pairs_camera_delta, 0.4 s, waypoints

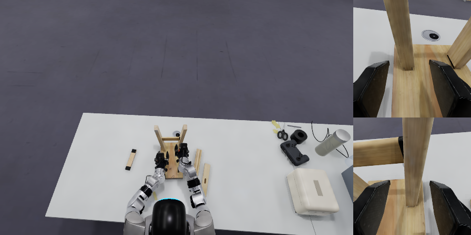R 23 166 1213, -10 -49 87, 99 7 15, 42. L -80 212 1236, 8 -60 80, 99 -1 -11, 43. Camera 1207, 3 -57 -82

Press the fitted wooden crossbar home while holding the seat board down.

R: position x=-23 y=-38 z=-38 rotation rx=+5.6 ry=-0.8 rz=-9.0 grip=-20 | L: position x=+4 y=+19 z=-7 rotation rx=-8.1 ry=+2.1 rz=+10.6 grip=-19
